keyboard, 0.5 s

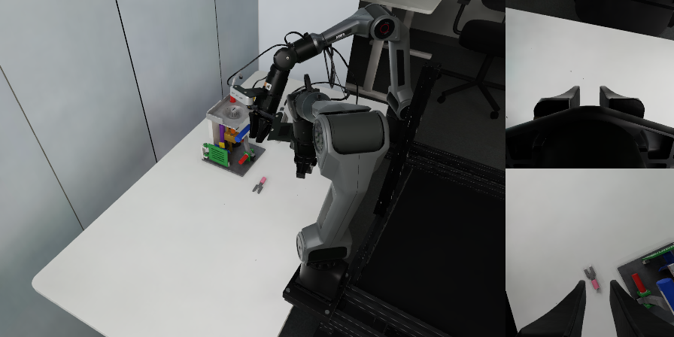R 12 674 849, -32 88 -35, -57 12 81, 25. L 143 661 714, 16 97 20, -28 24 -93, 23. Camera 851, 0 69 73, 100 0 0

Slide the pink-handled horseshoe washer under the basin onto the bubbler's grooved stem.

R> d21 f82 s8 i13 q18 l6 z5 L> x1
